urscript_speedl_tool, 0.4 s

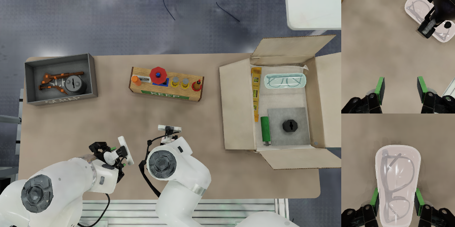R -28 887 -69, 0 100 -1, 99 0 -16, 61. L -193 768 -64, 21 97 13, 52 0 -85, 60. Camera 904, -1 99 11, 100 1 0

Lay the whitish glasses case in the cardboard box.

speedl(in_tool([0.008, 0.012, -0.042, 0.00, -0.01, 0.08]), a=5) # right
rq_move(195) # right
speedl(in_tool([0.000, 0.000, 0.000, 0.00, 0.00, 0.00]), a=5) # left
rq_move(79) # left
